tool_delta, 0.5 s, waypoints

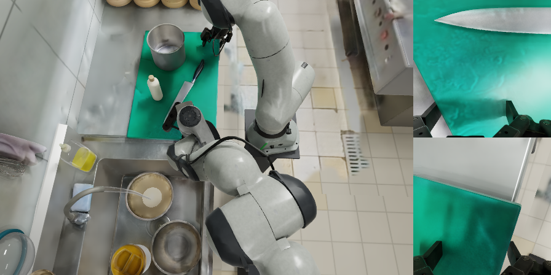R 24 1062 897, -35 94 -5, 92 35 20, 88. L -75 1055 423, -6 97 25, 45 -20 87, 88. Camera 1079, 0 94 35, 100 0 0

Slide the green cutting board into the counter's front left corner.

R498503494489497499500 L508514505499501501500
